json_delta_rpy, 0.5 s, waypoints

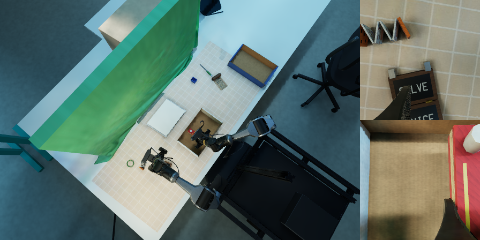R 303 55 52, 46 -4 -89, 4 -100 6, 30. L 421 336 122, 28 -2 -96, 16 -98 7, 99. Camera 319 238 1218, 13 -16 -98, -78 -63 0

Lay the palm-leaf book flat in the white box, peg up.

{"right": {"position": {"x": 5.6, "y": 1.1, "z": -35.7}, "rotation": {"roll": 0.5, "pitch": -1.6, "yaw": -0.2}, "grip": 0.00}, "left": {"position": {"x": 33.6, "y": 70.2, "z": -22.9}, "rotation": {"roll": 3.9, "pitch": 0.2, "yaw": 19.5}, "grip": 1.00}}
